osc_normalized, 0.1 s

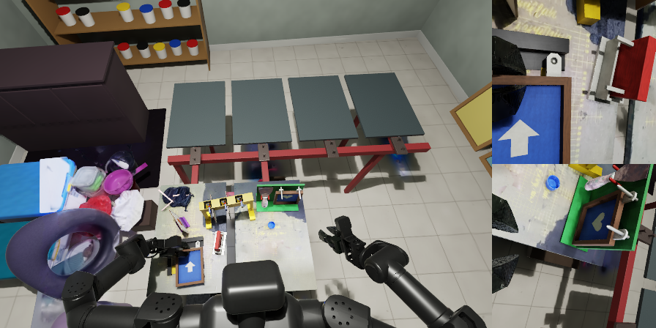R 313 -353 232, 55 17 -82, 29 -96 0, 29. L 287 317 39, 4 -51 -86, -100 -9 1, 12. Camera 66 -2 1351, 48 0 -88, -4 -100 -2

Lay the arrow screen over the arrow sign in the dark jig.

[0.000, 0.000, 0.000, 0.000, 0.000, 0.000, 0.38, 0.000, 0.001, -0.020, 0.000, 0.000, 0.000, 1.00]
